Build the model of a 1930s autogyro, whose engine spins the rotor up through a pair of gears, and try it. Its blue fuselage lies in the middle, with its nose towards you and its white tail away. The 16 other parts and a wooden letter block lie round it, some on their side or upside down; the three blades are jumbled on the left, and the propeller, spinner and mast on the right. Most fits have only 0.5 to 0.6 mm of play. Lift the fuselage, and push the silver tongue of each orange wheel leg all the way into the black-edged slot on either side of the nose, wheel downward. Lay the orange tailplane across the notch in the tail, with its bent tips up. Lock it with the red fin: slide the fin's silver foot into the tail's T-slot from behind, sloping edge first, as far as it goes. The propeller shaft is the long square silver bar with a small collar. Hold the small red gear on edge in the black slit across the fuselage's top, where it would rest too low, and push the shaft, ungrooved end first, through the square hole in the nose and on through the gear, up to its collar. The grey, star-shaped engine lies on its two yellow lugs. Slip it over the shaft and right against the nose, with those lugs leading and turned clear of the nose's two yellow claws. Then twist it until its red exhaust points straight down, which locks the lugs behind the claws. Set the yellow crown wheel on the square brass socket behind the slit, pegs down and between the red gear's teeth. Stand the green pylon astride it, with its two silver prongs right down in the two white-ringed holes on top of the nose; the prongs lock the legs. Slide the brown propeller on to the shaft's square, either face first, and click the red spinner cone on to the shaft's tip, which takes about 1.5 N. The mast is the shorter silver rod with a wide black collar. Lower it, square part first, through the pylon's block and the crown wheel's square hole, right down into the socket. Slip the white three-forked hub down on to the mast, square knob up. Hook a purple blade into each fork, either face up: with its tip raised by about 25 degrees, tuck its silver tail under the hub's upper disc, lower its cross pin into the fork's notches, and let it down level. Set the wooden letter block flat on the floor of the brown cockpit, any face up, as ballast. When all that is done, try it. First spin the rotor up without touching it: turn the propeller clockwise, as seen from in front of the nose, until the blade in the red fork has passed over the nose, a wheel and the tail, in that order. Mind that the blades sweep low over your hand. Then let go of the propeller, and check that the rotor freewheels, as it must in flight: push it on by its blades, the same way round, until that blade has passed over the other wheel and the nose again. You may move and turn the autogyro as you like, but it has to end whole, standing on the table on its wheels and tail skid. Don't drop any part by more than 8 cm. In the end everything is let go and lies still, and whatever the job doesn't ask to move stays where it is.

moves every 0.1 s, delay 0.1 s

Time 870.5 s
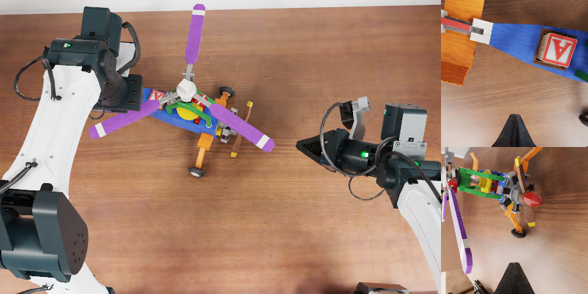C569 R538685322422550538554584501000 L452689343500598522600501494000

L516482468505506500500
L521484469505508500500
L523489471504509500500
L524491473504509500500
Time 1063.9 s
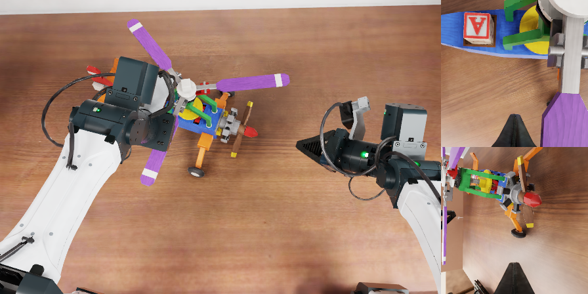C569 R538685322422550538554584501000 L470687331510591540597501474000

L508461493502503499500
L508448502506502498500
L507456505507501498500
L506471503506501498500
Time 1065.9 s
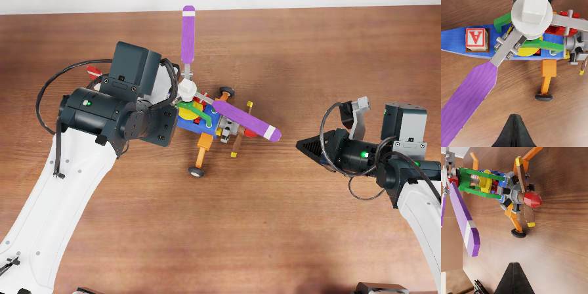C569 R538685322422550538554584501000 L472674329512591541596501471000

hold
hold
hold
hold
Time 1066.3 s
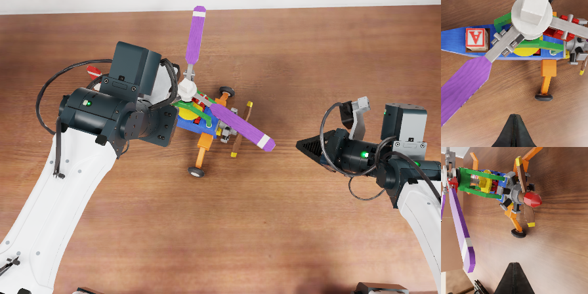C569 R538685322422550538554584501000 L472674329512591541596501471000

hold
hold
L492490509500497500500
L484479518500494500500
L480487527501492500500
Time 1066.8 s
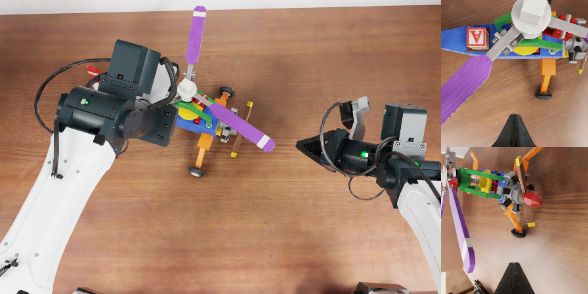C569 R538685322422550538554584501000 L471669330511590542596501472000

L479505527499492500500
L481518521496493501500
L485516519497494501500
L489514517499495500500
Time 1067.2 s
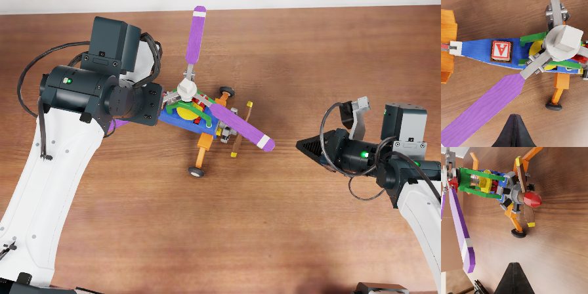C569 R538685322422550538554584501000 L465669337508590542598501480000

L491514514499496500500
L491516511499497500500
L492519509498497500500
L492521508497497501500
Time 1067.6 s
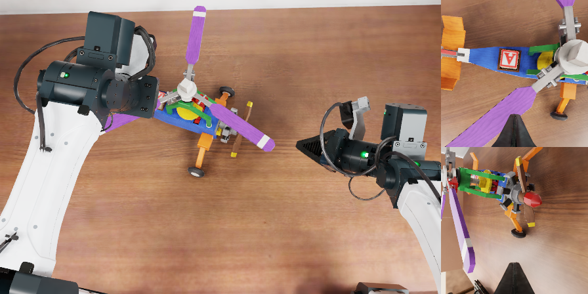C569 R538685322422550538554584501000 L464669340507589546598501482000

L492525505495497501500
L492528504494497501500
L492526503494497501500
L494524501494498501500
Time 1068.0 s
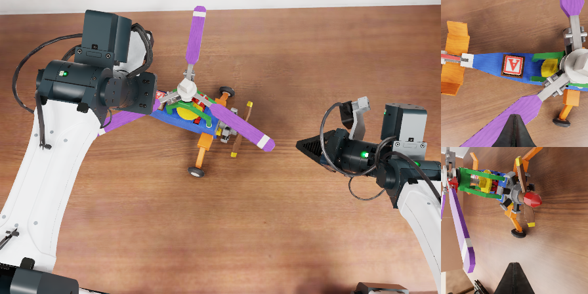C569 R538685322422550538554584501000 L463670342507588546599501484000

L495522501495498501500
L495521501495498501500
L495522500495498501500
L495522500495498501500
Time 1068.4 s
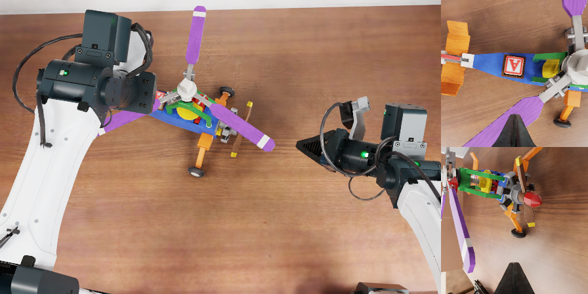C569 R538685322422550538554584501000 L463671342507588546599501484000

L496518500495498501500
L497510500497499500500
L498503500
hold
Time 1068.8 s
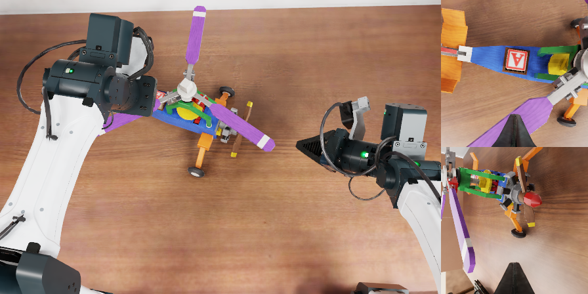C569 R538685322422550538554584501000 L461675342506590542599501485000

hold
hold
L498502512500498500500
L495505524
L496513524
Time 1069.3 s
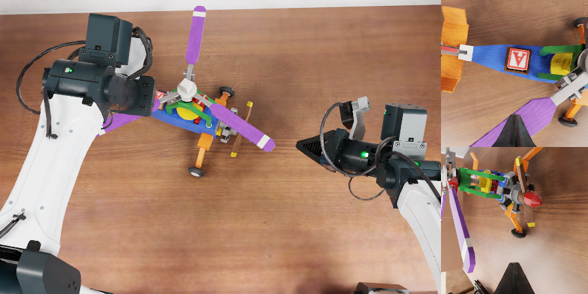C569 R538685322422550538554584501000 L461678344505591540599501486000

L498514517503498500500
L501513504503500500500
L501520493
L504512482500501500500
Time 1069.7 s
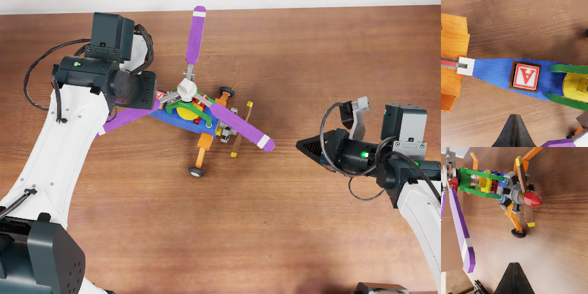C569 R538685322422550538554584501000 L460684348505591542599501487000

L506500474501503500500
L511489469503504499500
L518484470505507499500
L521487474504508499500
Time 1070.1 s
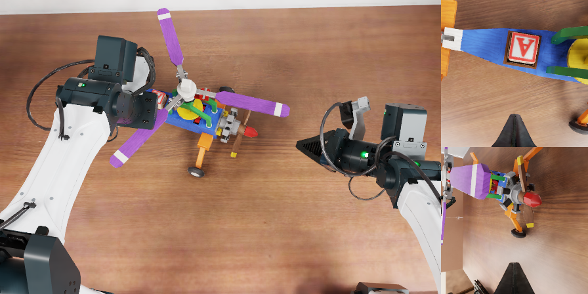C569 R538685322422550538554584501000 L461688340505592539599501485000

L521490477503508499500
L519492482502507500500
L519492485502506500500
L517491488503506499500
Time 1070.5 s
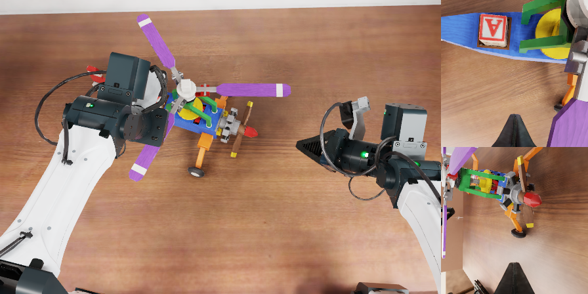C569 R538685322422550538554584501000 L467687333508591540598501478000

L516491488502506499500
L513481490502505499500
L511472492502504500500
L508459496504503499500
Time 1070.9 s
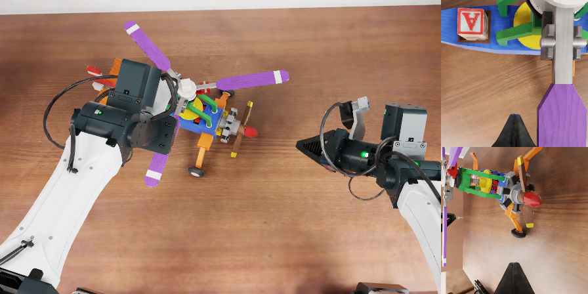C569 R538685322422550538554584501000 L470687329510592537596501473000

L508447504507502498500
L506456505507501498500
L506469504506501498500
L505481501504501499500
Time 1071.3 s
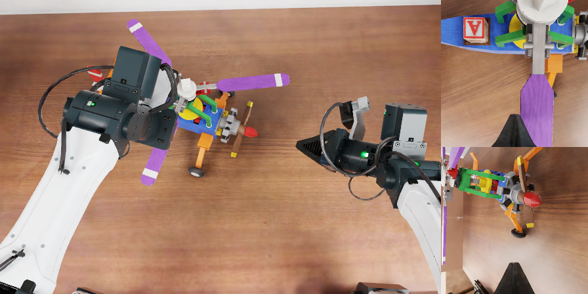C569 R538685322422550538554584501000 L471679329510592538596501472000

L504484501504501499500
L504483502505501499500
L504483502504501499500
L503485501504501499500
